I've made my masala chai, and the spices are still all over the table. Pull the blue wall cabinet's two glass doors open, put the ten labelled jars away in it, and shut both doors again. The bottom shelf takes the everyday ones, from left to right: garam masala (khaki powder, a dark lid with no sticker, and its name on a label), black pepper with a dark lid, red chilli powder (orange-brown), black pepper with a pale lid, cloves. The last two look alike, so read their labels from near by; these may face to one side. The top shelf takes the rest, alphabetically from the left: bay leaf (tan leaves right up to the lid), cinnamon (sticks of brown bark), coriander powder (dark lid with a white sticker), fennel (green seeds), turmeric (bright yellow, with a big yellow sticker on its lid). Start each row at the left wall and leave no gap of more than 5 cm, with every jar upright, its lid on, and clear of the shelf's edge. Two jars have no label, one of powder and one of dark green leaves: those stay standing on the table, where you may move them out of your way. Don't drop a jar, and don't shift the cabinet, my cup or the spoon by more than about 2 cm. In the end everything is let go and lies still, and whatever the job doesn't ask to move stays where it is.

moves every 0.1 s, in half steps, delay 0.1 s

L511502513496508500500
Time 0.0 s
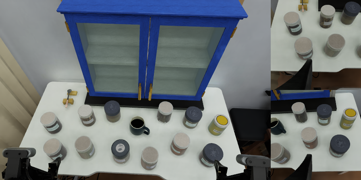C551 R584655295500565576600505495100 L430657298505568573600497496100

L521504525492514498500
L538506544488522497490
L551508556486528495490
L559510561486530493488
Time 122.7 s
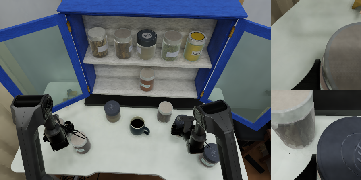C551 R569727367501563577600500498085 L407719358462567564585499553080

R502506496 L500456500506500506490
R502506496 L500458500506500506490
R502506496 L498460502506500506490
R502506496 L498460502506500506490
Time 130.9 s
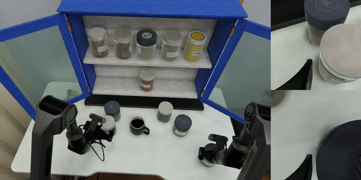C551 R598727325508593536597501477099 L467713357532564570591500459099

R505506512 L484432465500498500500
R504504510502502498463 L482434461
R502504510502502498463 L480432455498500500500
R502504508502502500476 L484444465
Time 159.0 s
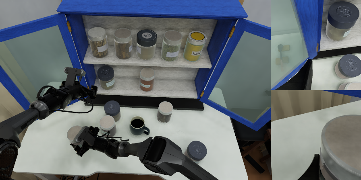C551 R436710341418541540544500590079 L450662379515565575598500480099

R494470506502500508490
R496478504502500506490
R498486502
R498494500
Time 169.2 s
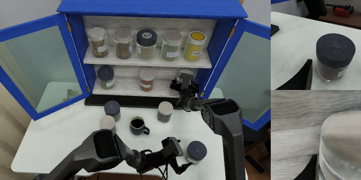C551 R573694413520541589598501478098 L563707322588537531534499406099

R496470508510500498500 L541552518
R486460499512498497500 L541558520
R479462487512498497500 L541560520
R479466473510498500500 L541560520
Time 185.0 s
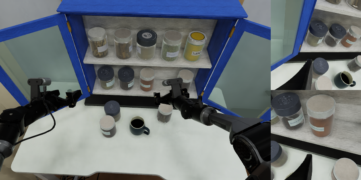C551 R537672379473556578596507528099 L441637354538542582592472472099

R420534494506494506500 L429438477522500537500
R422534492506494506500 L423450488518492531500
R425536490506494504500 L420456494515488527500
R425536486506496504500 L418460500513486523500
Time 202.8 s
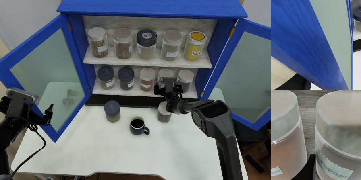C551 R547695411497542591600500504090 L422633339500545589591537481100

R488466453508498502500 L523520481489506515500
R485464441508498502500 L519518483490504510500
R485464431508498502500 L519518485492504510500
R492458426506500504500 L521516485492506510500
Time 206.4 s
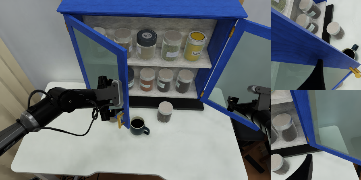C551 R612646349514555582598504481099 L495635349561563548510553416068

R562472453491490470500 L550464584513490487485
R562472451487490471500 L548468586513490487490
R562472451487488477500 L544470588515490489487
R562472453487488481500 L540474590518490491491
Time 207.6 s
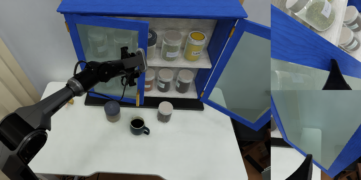C551 R645635345501553585600494503099 L513630386560549563523565428041

R509502556510490504500 L500500546508496500500
R500500540508494502500 L500500534506496500500
R498500532506496500500 L497500530
R497502528 L497500528
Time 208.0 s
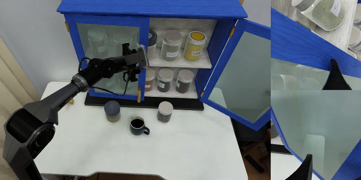C551 R645636352496550587600496507099 L513631390559548565523567429041

R497506530 L497500528
R499504528 L497500526
R499504524 L497500524
R499504522 L497500522
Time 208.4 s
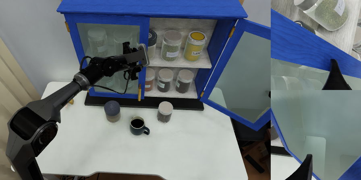C551 R645638355495549587600496508099 L513631392559548565523567430041

R499504522 L497500520
R499504522 L497500518
R501502518 L497500516
R501500512 L497500514
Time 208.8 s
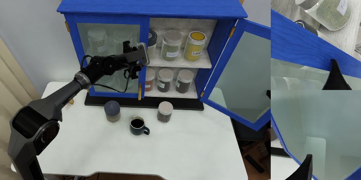C551 R644639357495549587600496508099 L513631393559548565523567430041

R500496508 L497500514
R500496508 L497502516
R500496508 L497500516
R500496508 L497500514
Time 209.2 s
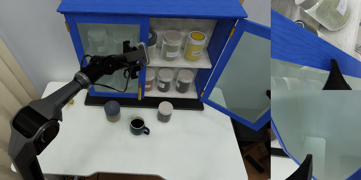C551 R645639358496549587600496507099 L513631393559548565523567429041

R500496506 L497500514
R500496504 L497502514
L497500514
L497500514
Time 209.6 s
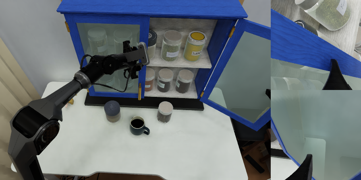C551 R644639358496549587600495507099 L513631393559548565523567429041

L497500514
L497500514
L497500514
R483500475496504498500 L487494489
R466502450492506496500 L476488461
R461502444492508494500 L474486453
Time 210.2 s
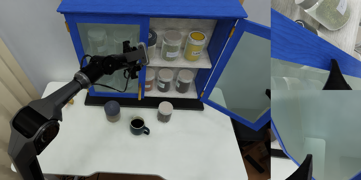C551 R643639356498549587600494506099 L512632392558549565523567429041

R453506438490506494500 L467466444
R445506433488502495500 L465454438
R440506429488502495500 L463452432
R432510429488500497500 L451462434500502500540
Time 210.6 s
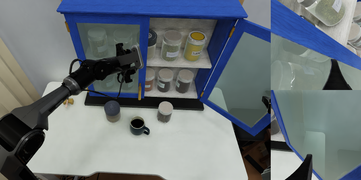C551 R636639347503554584599490503099 L506625384558546567525568431041

R427516431488498499500 L441476439498502502540
R423518436486496499500 L435486445498502504535
R419524440486494499500 L446494459498502502526
R415530440484492499500 L458498468498502500516
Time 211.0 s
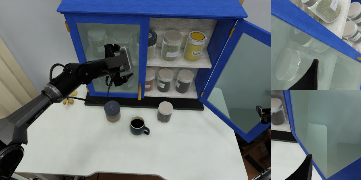C551 R626640337506557582599486503099 L497621376558546567525569431094

R415534444484490499500 L471502473496502500506
R413542446484486497500 L483504479
R411546450484482495500 L491504482
R410548454484480493500 L497504486
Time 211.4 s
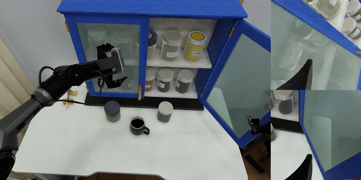C551 R615643330506562578598481507099 L493621374558547567525568431099

R406550457484476491500 L497502488
R402550459484474493500 L497502488
R406548461484474493500 L497502488
R406544467484468493500 L500502490
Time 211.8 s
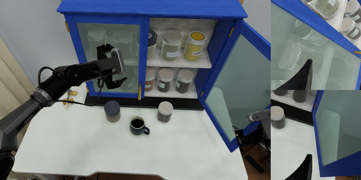C551 R602649324502566575595474520099 L493621373558547566524568431099

R408542470484464493500 L500502494
R407536473488460495500
R407534475490458494500
R405524479492458498500
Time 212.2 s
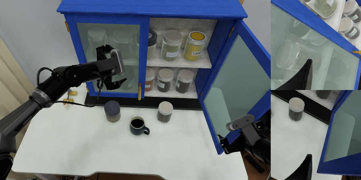C551 R588652322490569572587470540100 L493621373558548566524567430099

R405516483496458502500
R407510486498458504500
R412504492498458504500
R412498498498458502500
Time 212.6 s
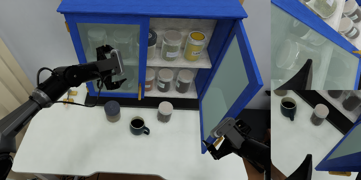C551 R573653321473569567573470561100 L493621373558548566524567430099

R412494506496458500500
R421488516496458496500
R427484524498460492500
R434478535502466492500
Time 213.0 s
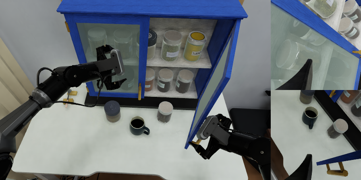C551 R558651322457571556555472578100 L493621373558548566524567430099

R436474545506470494500
R440472549508476496500
R445470555510480498490
R445466561512484499490
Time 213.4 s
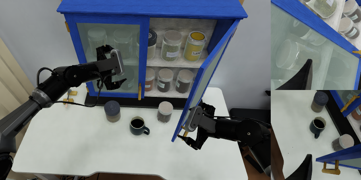C551 R548647329450571550541469586095 L493621373558548566524567430099

R447466563512486501495
R449462567512492503491
R453462570512500505491
R459458572514506505484
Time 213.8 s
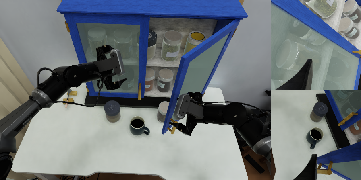C551 R539643339446568549535466587082 L493621373558548566524567430099

R462458574514510507488
R468462578514512507484
R470464582514514507489
R474466583514514507486
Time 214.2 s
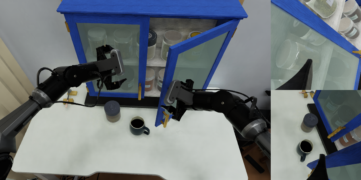C551 R532637351445563555540462583061 L493621373558548566524567430099

R474468585516514507490
R478470587518514507487
R480470589518514509492
R482474591518512507493
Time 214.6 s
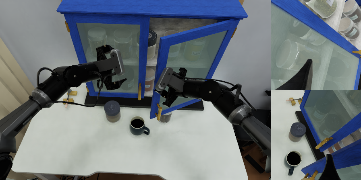C551 R527634364446557562546458578044 L493621373558548566524567430099

R484476591516512507500
R486480593516512505500
R488484593514512505500
R494486586512510505500
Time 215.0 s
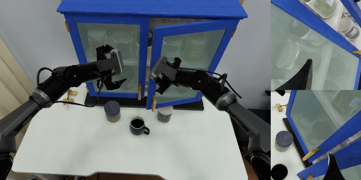C551 R523633378448551568551455573041 L493621373558548566524567430099

R498488580510510504500
R501490566508506502500
R509492558506508502500
R512494549506506500500
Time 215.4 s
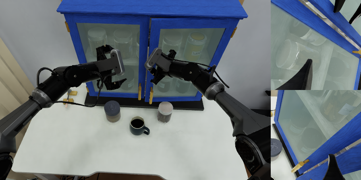C551 R521632388448548571553454571041 L493621373558548566524567430099

R514494545504506500500
R516496531
R515494519
R515496513
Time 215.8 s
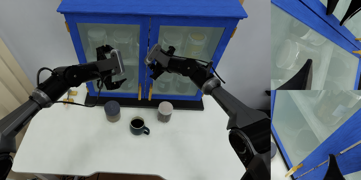C551 R521632392448547571554453570041 L493621373558548566524567430099

R515496513
R518492495
R523490477
R528484457502504500513
R531474440502502500513
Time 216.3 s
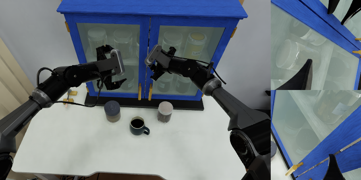C551 R522632390449548572555453570046 L493621373558548566524567430099

R531464440502500500529
R530462449502500500523
R528468455500500498512
R518484467
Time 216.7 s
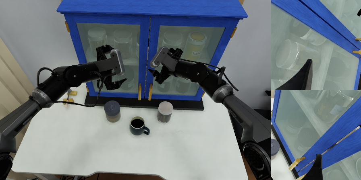C551 R526626383449545573556452568075 L493621373558548566524567430099

R517490471498500498525
R517494473498500498525
R517492471498500498513
R515490473
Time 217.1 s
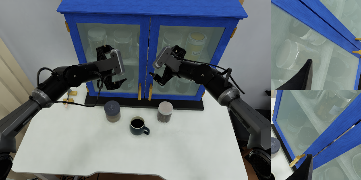C551 R528624380450546573555452568099 L493621373558548566524567430099

R515490473
R515492475
R515494475
R513496479
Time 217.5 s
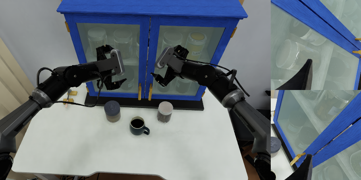C551 R529622377450546573555452568099 L493621373558548566524567430099

R511498483
R509500486
R507502488
R507502488
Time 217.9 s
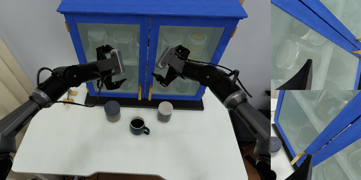C551 R529622377450546573555452568099 L493621373558548566524567430099

R507502488
R506502490
R504502494
hold
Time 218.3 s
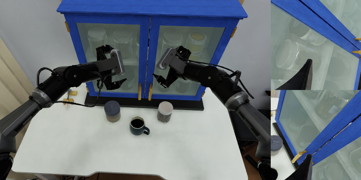C551 R530622375450547573555452568099 L493621373558548566524567430099

hold
hold
hold
hold
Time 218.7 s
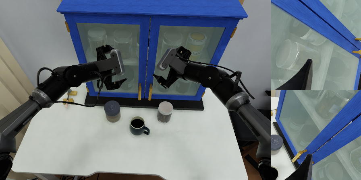C551 R530622375450547573555452569099 L493621373558548566524567430099

hold
hold
hold
hold
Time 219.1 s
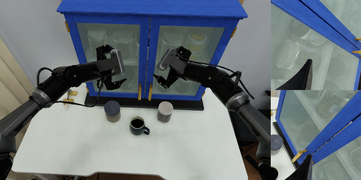C551 R530622375450547573555452569099 L493621373558548566524567430099

hold
hold
hold
hold
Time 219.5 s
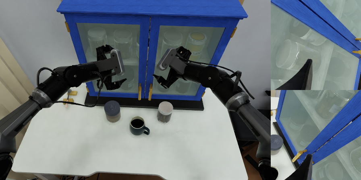C551 R530622375450547573555452569099 L493621373558548566524567430099

done
